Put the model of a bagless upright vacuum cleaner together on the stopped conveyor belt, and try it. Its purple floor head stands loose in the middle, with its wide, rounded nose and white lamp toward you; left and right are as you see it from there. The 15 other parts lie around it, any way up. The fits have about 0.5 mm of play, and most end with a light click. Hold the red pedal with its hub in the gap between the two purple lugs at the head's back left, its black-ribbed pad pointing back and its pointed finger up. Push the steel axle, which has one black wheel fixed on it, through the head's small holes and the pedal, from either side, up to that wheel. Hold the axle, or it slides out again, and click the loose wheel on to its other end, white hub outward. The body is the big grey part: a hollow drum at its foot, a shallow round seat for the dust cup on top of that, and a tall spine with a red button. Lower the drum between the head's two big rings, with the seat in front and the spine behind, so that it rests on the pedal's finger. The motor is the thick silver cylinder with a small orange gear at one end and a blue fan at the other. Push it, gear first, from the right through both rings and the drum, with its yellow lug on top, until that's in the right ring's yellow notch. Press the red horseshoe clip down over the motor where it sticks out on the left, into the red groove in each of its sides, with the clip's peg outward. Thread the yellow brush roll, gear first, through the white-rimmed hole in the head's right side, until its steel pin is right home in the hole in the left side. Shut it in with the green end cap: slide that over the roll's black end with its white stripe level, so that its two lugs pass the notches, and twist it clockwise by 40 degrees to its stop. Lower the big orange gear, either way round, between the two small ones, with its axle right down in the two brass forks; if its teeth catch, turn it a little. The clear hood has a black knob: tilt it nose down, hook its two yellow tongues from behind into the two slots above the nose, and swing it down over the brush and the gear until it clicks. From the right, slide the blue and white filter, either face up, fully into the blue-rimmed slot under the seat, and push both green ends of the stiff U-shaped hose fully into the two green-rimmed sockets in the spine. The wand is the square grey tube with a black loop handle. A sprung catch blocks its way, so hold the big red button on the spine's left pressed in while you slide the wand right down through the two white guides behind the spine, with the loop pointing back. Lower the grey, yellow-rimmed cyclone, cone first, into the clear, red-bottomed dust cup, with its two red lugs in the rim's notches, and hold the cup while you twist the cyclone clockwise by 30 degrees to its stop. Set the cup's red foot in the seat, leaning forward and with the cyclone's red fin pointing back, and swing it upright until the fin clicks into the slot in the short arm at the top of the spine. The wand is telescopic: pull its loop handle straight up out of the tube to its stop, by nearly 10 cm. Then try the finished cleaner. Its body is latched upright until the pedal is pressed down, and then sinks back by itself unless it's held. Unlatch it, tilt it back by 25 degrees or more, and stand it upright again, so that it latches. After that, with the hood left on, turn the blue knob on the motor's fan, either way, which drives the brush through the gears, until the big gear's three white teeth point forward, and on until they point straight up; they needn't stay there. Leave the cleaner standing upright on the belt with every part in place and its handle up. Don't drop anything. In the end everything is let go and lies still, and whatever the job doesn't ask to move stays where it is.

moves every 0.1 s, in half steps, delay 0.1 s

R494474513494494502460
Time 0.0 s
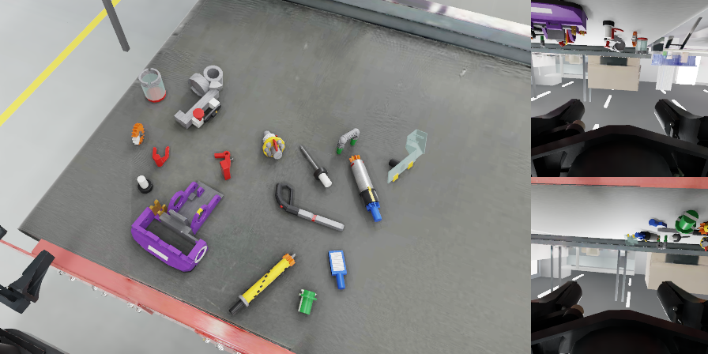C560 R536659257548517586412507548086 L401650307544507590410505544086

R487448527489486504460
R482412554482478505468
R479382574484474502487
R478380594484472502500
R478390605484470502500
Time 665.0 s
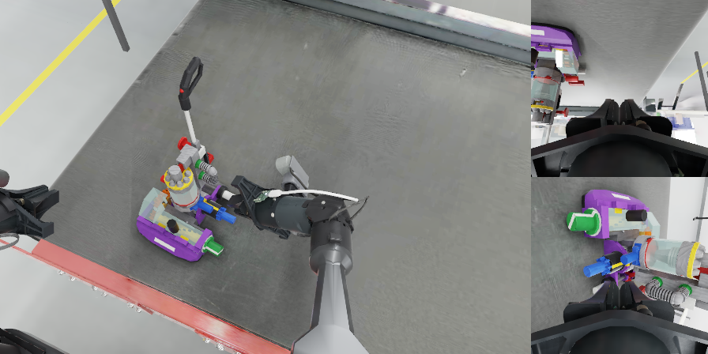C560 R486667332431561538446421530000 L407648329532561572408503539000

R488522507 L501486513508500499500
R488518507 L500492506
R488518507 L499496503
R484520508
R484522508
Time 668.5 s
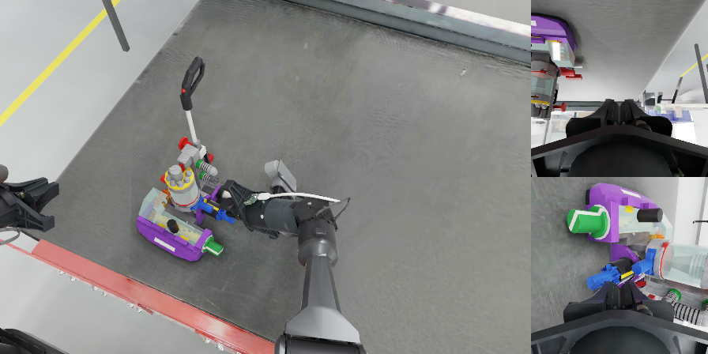C560 R481675335430561537446421529000 L407646331533558575408501539000

R501506497
R501506497
R502504499
R502504499
R501504497
R499504498
R499504498
R502504499
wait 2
R498504494
R495504491
R496504491
R499504496
hold
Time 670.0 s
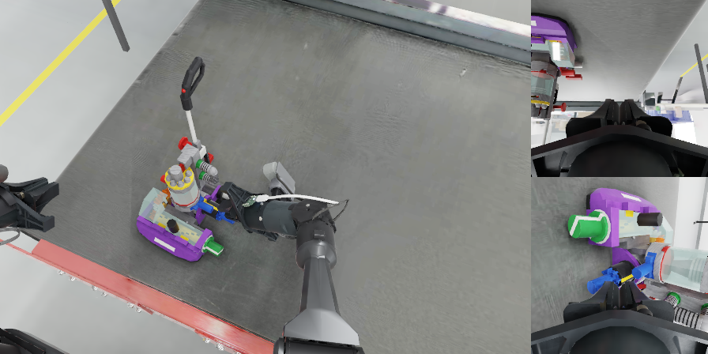C560 R481675334430561537446421529000 L407646331533558575408501539000

hold
hold
hold
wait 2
R498504494
R494506489
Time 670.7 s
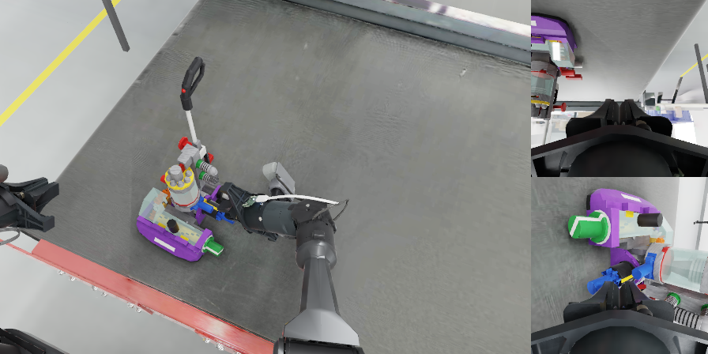C560 R481675333430561537446421529000 L407646331533558575408501539000

R492506486
R492506486
R493504488
R494504489
R498504494
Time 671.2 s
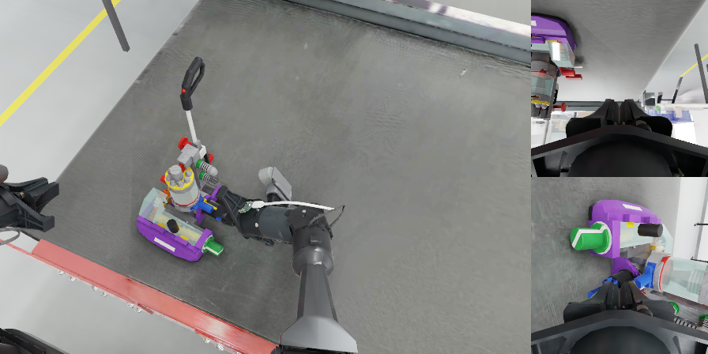C560 R479675330430562537445421527000 L407646331533558575408501539000

hold
hold
hold
R501494502
R500486500
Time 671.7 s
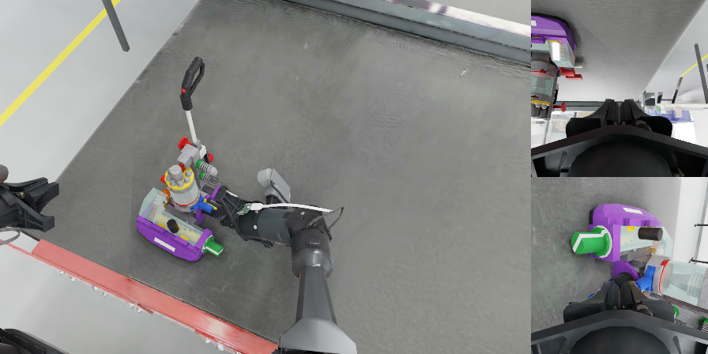C560 R479675330430562536444421527000 L407646331533558575408501539000

R500476500
R501466502
R501468504
R500468506503502503500
R499466509506502504500
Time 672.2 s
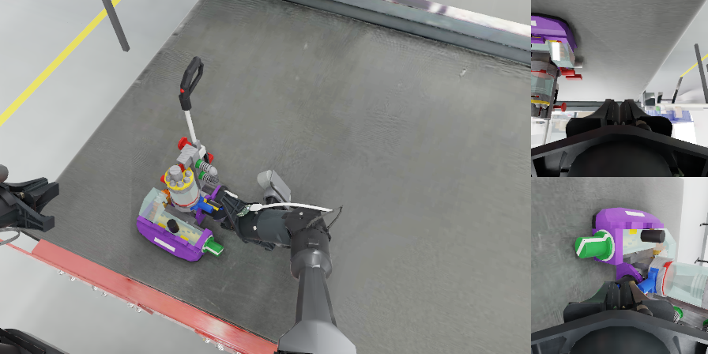C560 R479676328432564535443424531000 L407646331533558575408501539000

R497464510507502506500
R498466511507502506500
R497466510507502506500
R497470510507502506500
R497474510506502504500
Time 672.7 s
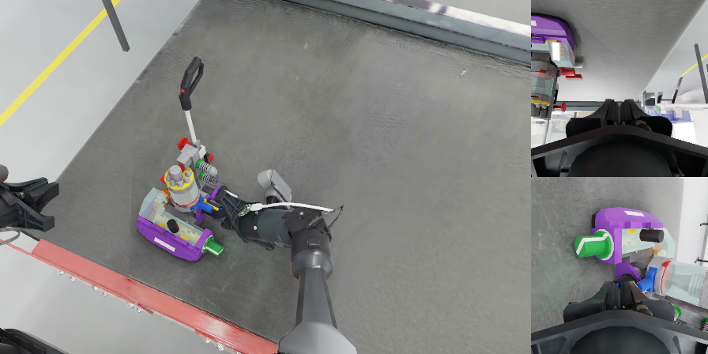C560 R479674328432564536444423530000 L407646331533558575408501539000

R497482508
R498488505
R498494501
R498498501
hold
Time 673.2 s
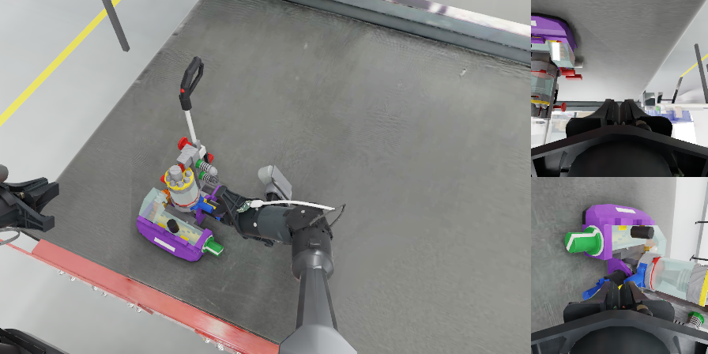C560 R479672329431562537445422529000 L407646331533558575408501539000

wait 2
R506502511
R510504520
R512506521
R511520511
R508528503
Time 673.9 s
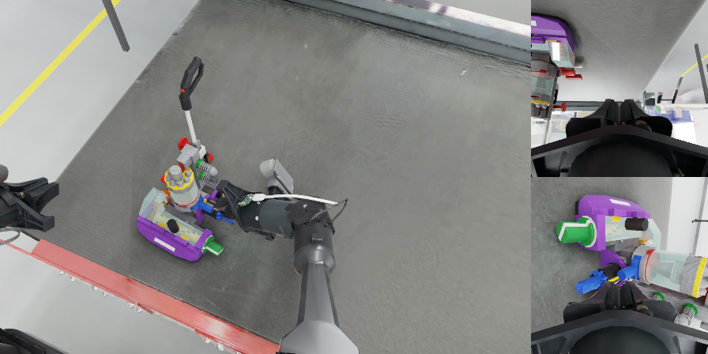C560 R480670333431561539446421528000 L407646331533558575408501539000

R504532500
R504532500
R504532500
R504532500
R504528500
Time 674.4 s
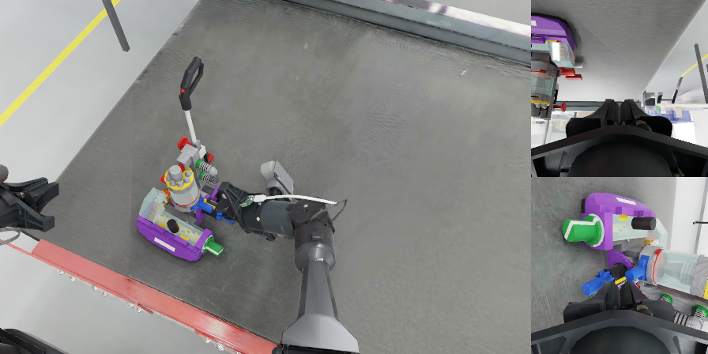C560 R480673333430561538445421528000 L407646331533558575408501539000

R506524498
R506522498
R506520498
R506520498
R506520498
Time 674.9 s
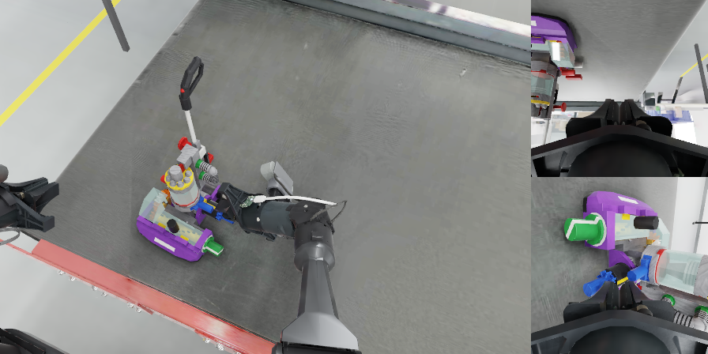C560 R480674333430561538445421527000 L407646331533558575408501539000

R505516496
R503510497
R502508499
R501508497
R501508497
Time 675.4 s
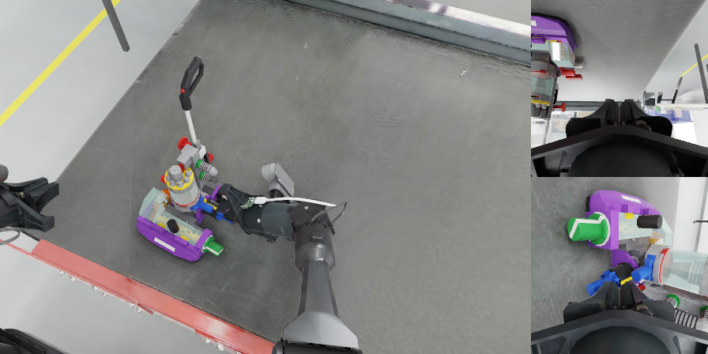C560 R480675333431561538446421528000 L407646331533558575408501539000

R501506497
R501506497
R501506497
R501506497
R501506497
R501504497
R498504494
R496504489
R496504491
R497504493
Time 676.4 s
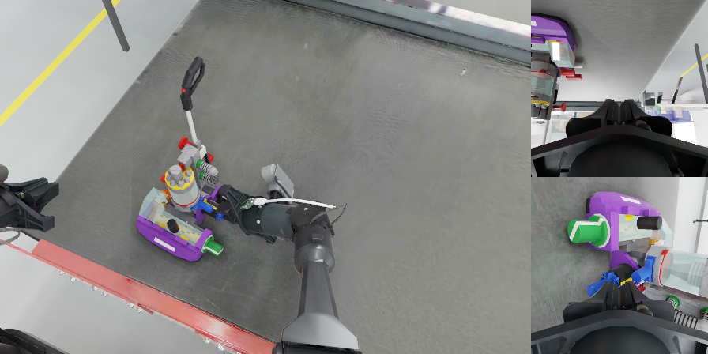C560 R480675332431561538446421528000 L407646331533558575408501539000

R499504496
R499504498
R499494496
R499484496
R498476494
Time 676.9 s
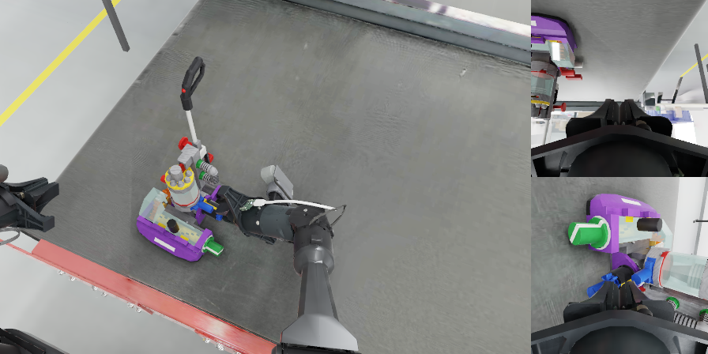C560 R480675332431561538446421529000 L407646331533558575408501539000

R499468496
R497470497
R496470500
R494470500
R494470502503496503500
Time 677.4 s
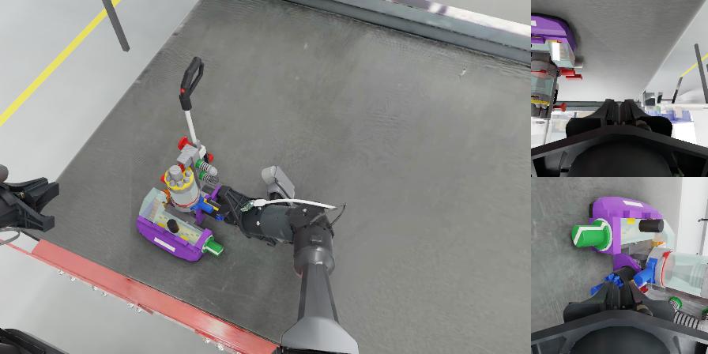C560 R481675331432563537445423531000 L407646331533558575408501539000

R493470503503496503500
R493470503505496502500
R495474504505498502500
R495478504
R497484503
